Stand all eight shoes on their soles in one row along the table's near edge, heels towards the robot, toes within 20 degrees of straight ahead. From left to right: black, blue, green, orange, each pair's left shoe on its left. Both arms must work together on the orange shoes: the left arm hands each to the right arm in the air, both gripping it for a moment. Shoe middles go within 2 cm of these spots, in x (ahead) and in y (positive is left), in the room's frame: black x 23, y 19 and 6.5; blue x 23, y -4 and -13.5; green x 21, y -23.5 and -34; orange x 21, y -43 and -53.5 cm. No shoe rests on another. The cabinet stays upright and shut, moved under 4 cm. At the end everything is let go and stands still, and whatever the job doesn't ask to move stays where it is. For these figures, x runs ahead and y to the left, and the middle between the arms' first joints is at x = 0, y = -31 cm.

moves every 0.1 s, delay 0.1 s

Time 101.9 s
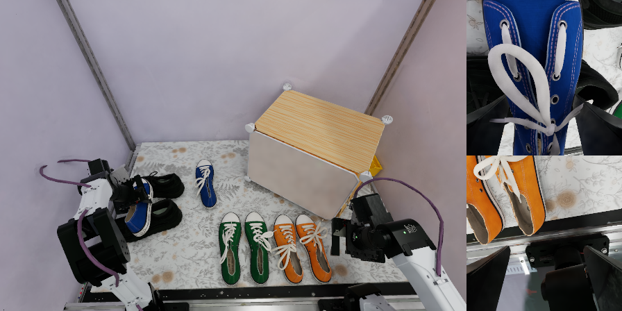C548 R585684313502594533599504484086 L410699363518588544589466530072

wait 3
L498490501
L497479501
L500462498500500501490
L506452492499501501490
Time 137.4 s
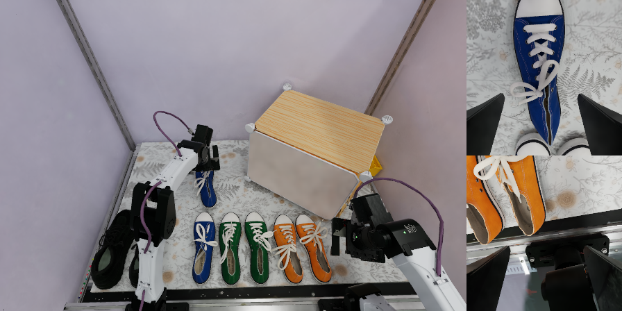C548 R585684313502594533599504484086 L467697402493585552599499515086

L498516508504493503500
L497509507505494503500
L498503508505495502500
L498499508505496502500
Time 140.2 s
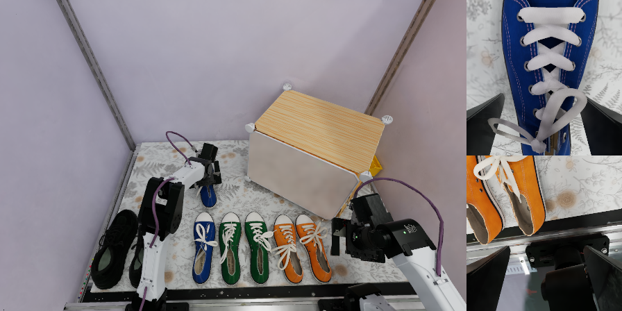C548 R585684313502594533599504484086 L465719401486586549598503521086

L502501502501500498493
L501499501500500499493
L500499501500500499495
hold
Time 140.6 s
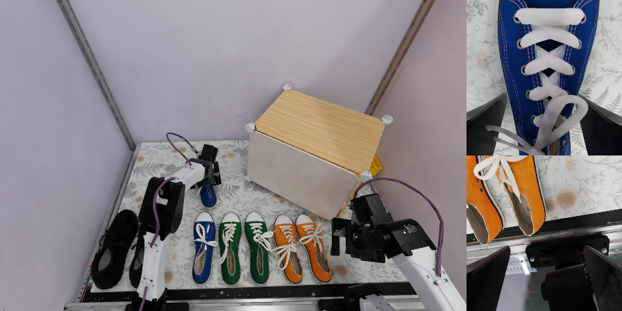C548 R585684313502594533599504484086 L466720401487586549598503521080

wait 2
L501499500500500499491
L501499500500500499491
L501499500500500499493
hold
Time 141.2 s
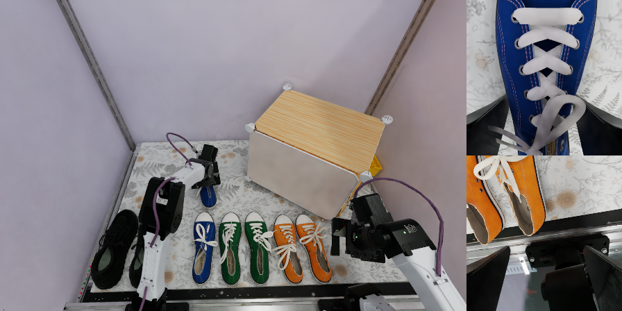C548 R585684313502594533599504484086 L466720401488586549598502521072

hold
hold
L499499500500500500460
L499498500500500500460
L499499500500500500460
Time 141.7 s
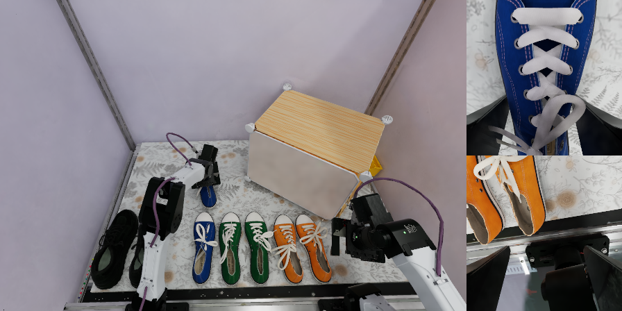C548 R585684313502594533599504484086 L466720401488586549598502521071

L499499500500500500460
L499499500500500500460
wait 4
L500488500
L500477500
L500455500
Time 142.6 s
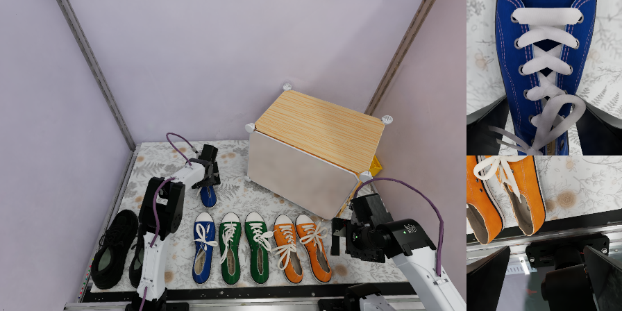C548 R585684313502594533599504484086 L466720401488586549598502521070

L500433500
L488428485503502499490
L477428471506503498490
L463445448507505498490
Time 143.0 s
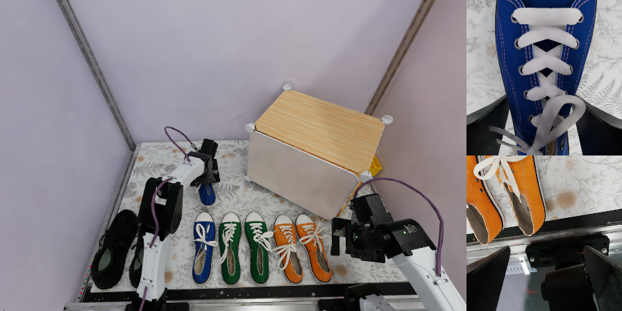C548 R585684313502594533599504484086 L465713397487589544598503521070

L455460436506506499490
L460475433507508499490
L468484437508509499490
L480488439510511498490
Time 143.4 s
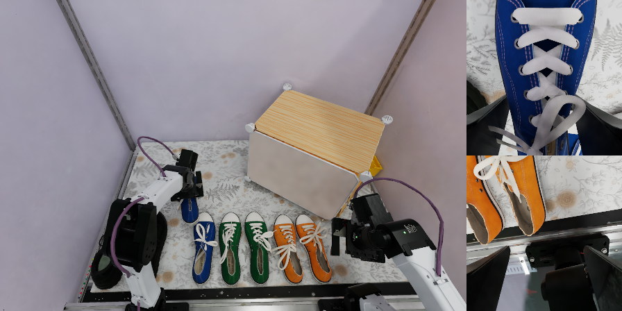C548 R585684313502594533599504484086 L451706372489591541598504519070

L486487439511511498490
L493487443511511498490
L496488447511510498490
L499491456509509498490
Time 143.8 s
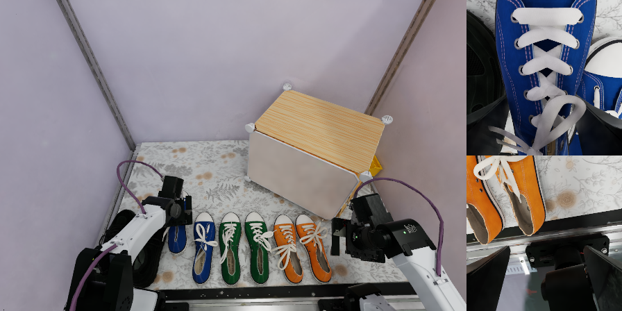C548 R585684313502594533599504484086 L446706347493590544599502512070

L501495459506508499490
L503497469504507500490
L503499477502505500490
L504498488502505500490
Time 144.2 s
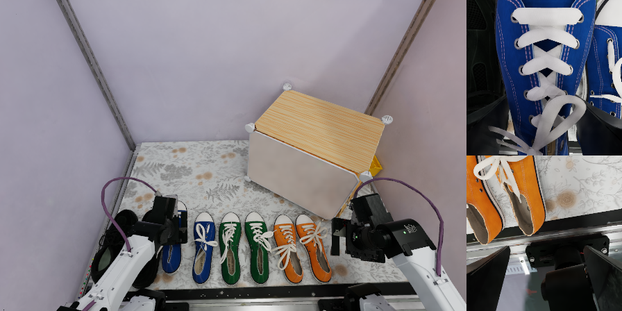C548 R585684313502594533599504484086 L445705333496587549600500508070

L503498496502503500490
L504497502502503500490
L504496504503503500490
L504496504503503500490
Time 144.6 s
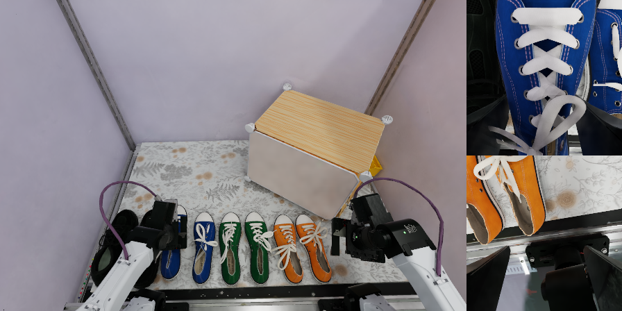C548 R585684313502594533599504484086 L445705330497588548600500507070

L504496504503503500490
L504496504503503500490
L503496505503502500490
L501497504
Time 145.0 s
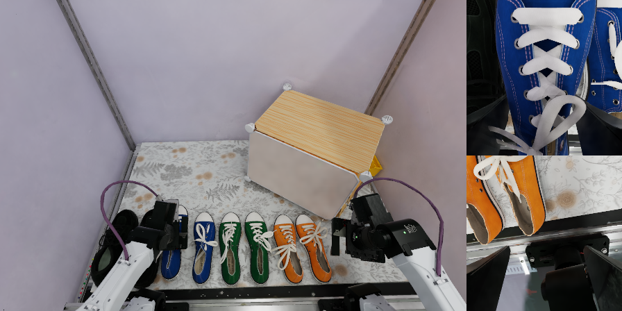C548 R585684313502594533599504484086 L446705330497588548600500505070

L501497504
L501497504
L501498504
L500499504
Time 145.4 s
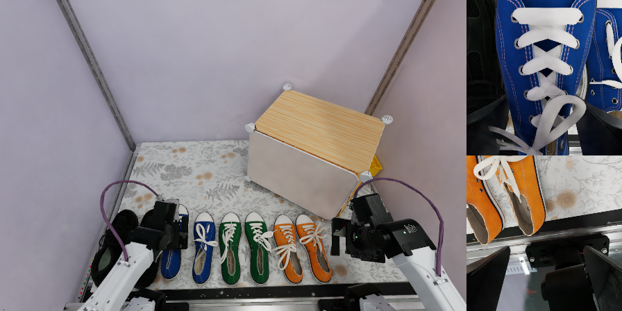C548 R585684313502594533599504484086 L446705330498587549600501504070

L500499503
hold
hold
hold
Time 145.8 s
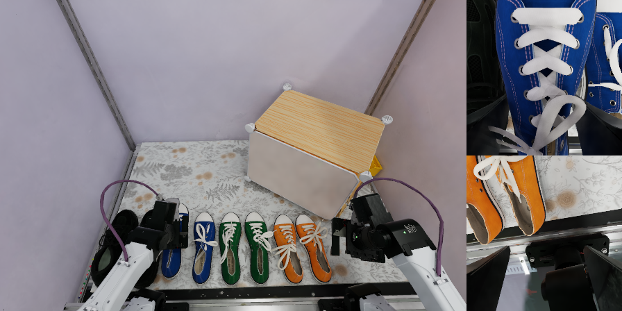C548 R585684313502594533599504484086 L446704331498586550600500504070

hold
L500510503501500500490
L501520505502500499490
L501531505
L500537504
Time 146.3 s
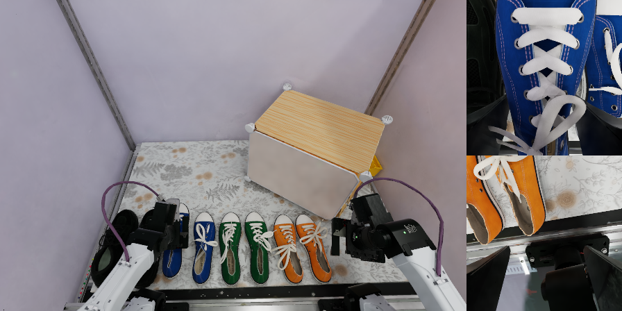C548 R585684313502594533599504484086 L446707332498586551600500504070

L501532504
L501525505
L501515504502500499490
L500510502501500500490
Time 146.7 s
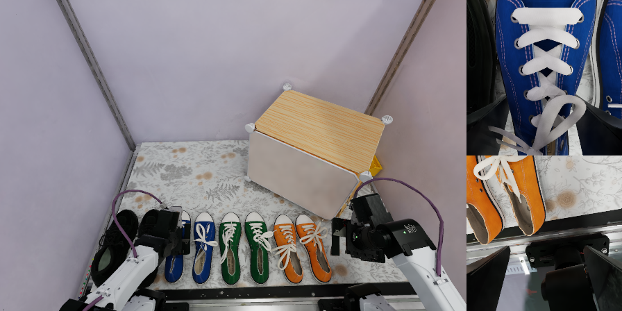C548 R585684313502594533599504484086 L446718331498587550600500503070

L500507501
L500508499
L499508498
L499509497
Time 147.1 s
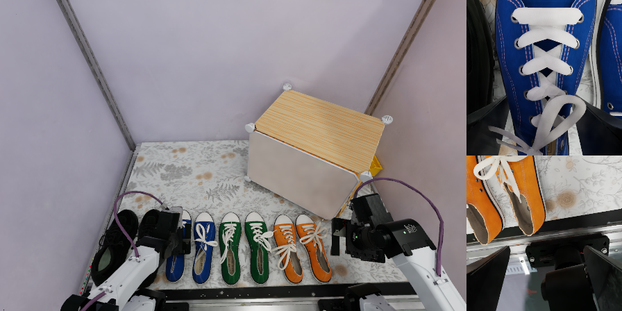C548 R585684313502594533599504484086 L446719332499586551600500503070

L498507497498499500514
L499506498498500500514
L499504498498500500513
L499506495497500501500
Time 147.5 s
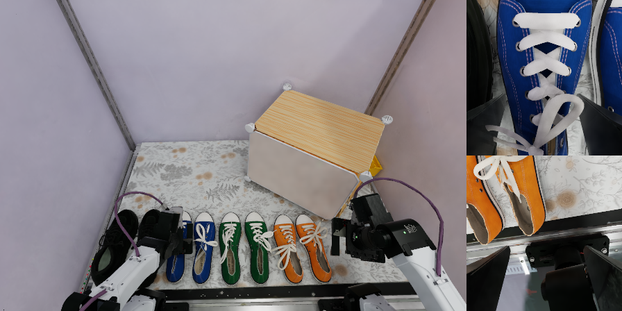C548 R585684313502594533599504484086 L446719333499585553600499503082

L498507492496500501500
L498507491495499501500
L497507490495499501500
L498497491495500501500
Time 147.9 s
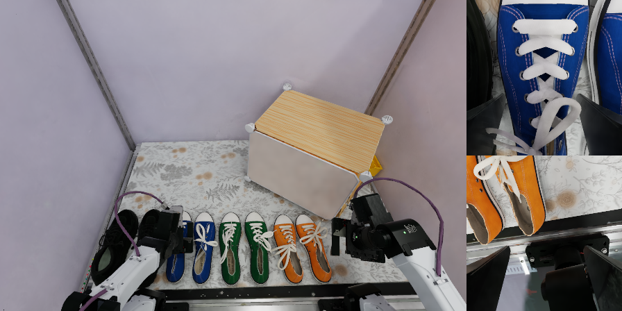C548 R585684313502594533599504484086 L447719333499585553600499503083

L498485491496500501500
L498464493497500501500
L500442499
L500428501506499500500
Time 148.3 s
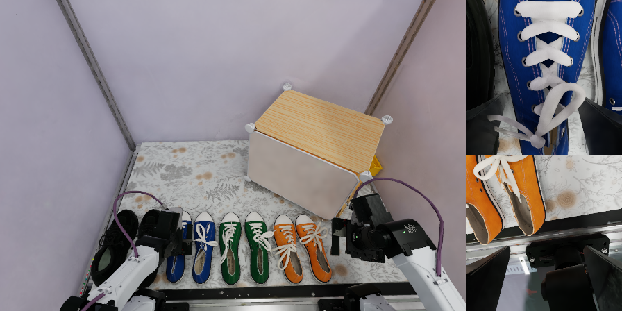C548 R585684313502594533599504484086 L446716331498587550600500503083

L499428494509499500500
L497442485511499501500
L496450482512498502500
L495463486511497503500
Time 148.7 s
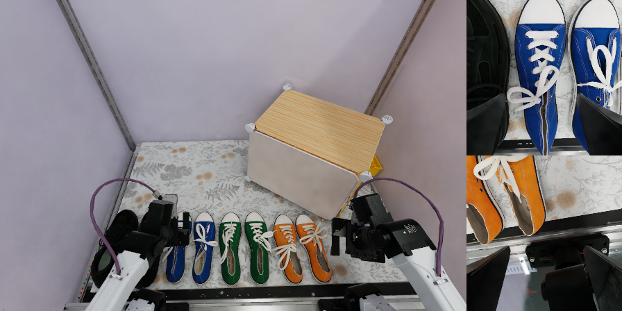C548 R585684313502594533599504484086 L447695333500579562600499501083

L495470490509496502500
L494480495505496502500
L495485498503496501500
L496489500502496501500
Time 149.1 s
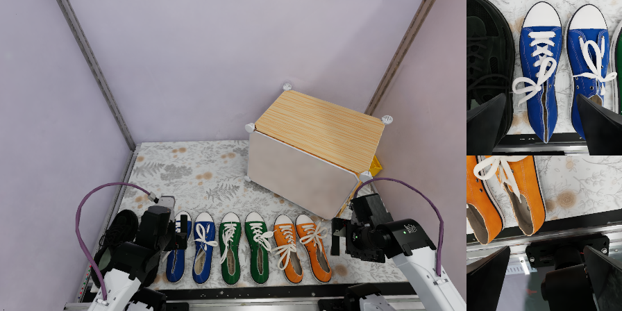C548 R585684313502594533599504484086 L447688329499573568600500501083

L497489501502497500500
L498489501502497500500
L498489502502497499500
L498490502502497499500
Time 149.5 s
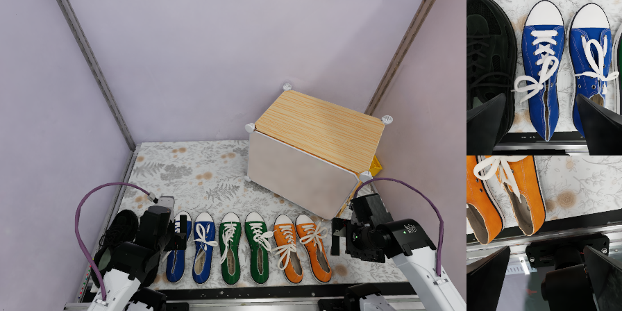C548 R585684313502594533599504484086 L446687329498573568600501502083

L499494501
L499498500
hold
hold
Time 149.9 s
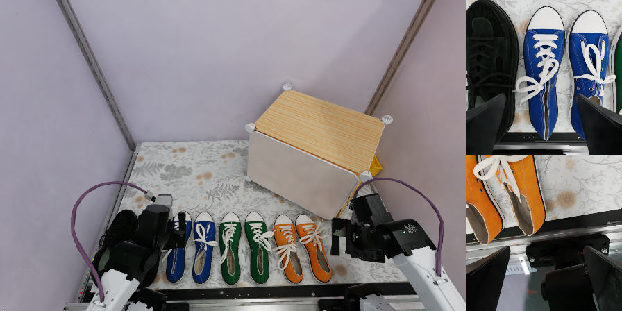C548 R585684313502594533599504484086 L446685330497572569600500504083

hold
hold
hold
hold
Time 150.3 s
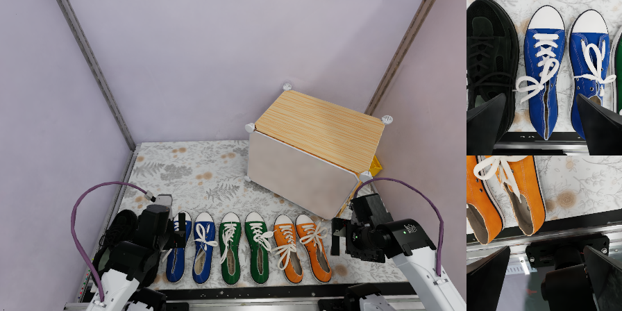C548 R585684313502594533599504484086 L446685329497572569600500504083

hold
hold
hold
hold
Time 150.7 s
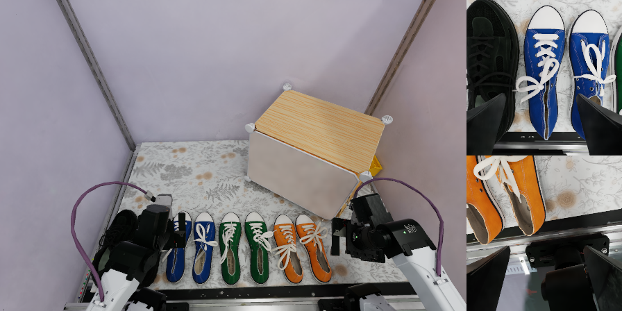C548 R585684313502594533599504484086 L446685329497572569600500504083

hold
hold
hold
hold
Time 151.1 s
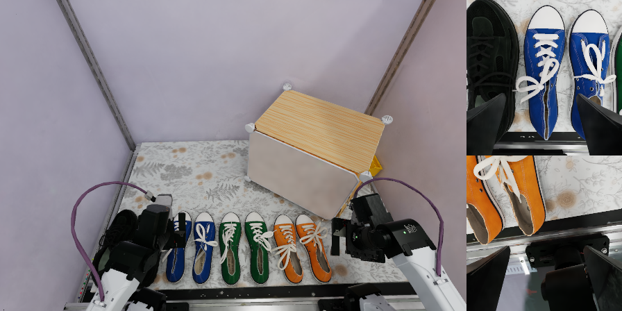C548 R585684313502594533599504484086 L446685329497572569600500504083

done
